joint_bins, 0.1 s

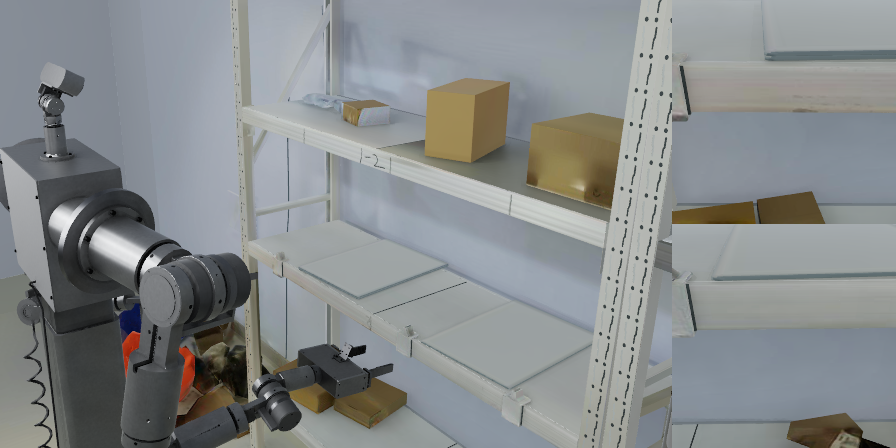R joints 78 -89 -69 -110 12 15 -14, 560 -419 54, 99 0 -10, 0 -100 0, 96. L joints 89 96 -56 -87 86 53 -76, 559 223 53, 99 0 -11, 0 -100 0, 96. Torso joints 68. Base. Camera -399 -1636 961, 54 77 -34, 82 -57 0

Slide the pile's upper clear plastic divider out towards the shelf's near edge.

128 128 128 128 128 128 128 255 128 128 128 128 128 128 128 254 128 130 131 128
